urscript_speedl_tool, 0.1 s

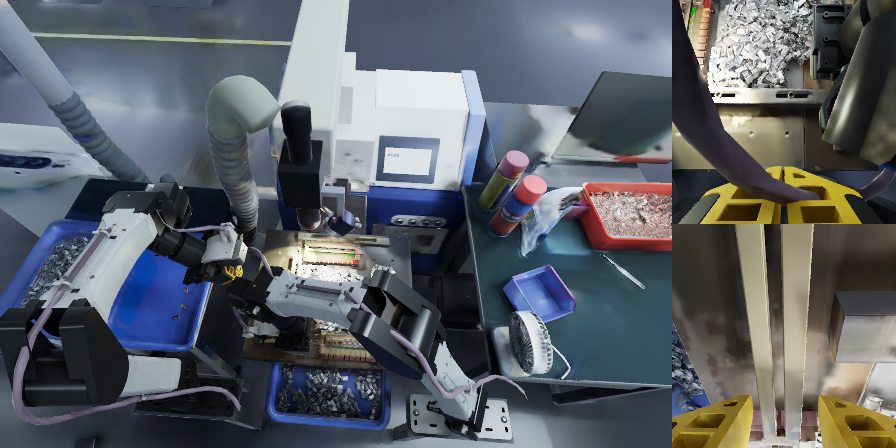R -66 801 225, 21 98 -3, 7 2 100, 33. L -201 661 314, 65 76 -6, -5 -4 -100, 0. Camera 872, 1 84 55, 100 -1 0

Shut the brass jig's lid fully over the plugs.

speedl(in_tool([0.002, 0.006, -0.008, 0.00, 0.00, 0.00]), a=5) # right
rq_move(162) # right
speedl(in_tool([0.025, -0.007, 0.010, -0.02, 0.04, 0.00]), a=5) # left
rq_move(255) # left
